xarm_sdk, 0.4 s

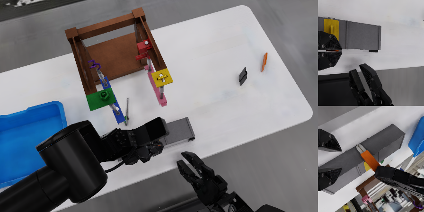R 293 -92 51, 88 31 -36, 48 -53 70, 32. L 350 -21 112, 0 -51 -86, -100 0 1, 1. Camera 227 17 817, 33 -11 -94, -32 -95 0
right.set_servo_cartesian([293.0, -91.7, 50.9, 117.1, -38.2, 92.1])
right.set_gripper_position(258)
left.set_servo_cartesian([349.6, -20.9, 112.5, 179.4, -30.5, -89.4])
left.set_gripper_position(12)

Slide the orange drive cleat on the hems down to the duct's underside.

right.set_servo_cartesian([293.3, -91.8, 51.0, 117.1, -38.2, 92.2])
right.set_gripper_position(256)
left.set_servo_cartesian([349.1, -21.0, 99.2, 179.4, -30.4, -89.5])
left.set_gripper_position(0)
